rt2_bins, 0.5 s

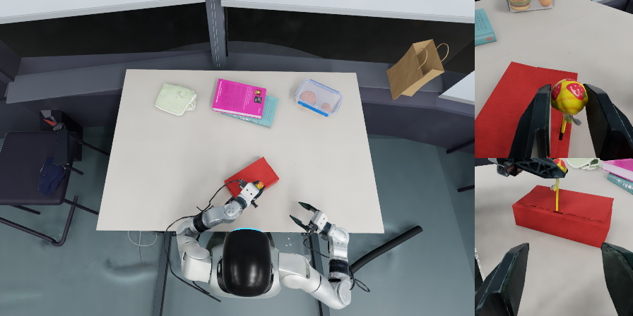R 188 -201 122, 55 82 -17, 83 -56 -1, 54. L 281 -65 130, 67 -67 -32, -70 -71 1, 23. Camera 57 32 1079, 33 -1 -94, 2 -100 1

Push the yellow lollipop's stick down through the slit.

0 128 128 128 128 128 128 90 128 127 121 127 126 128 219
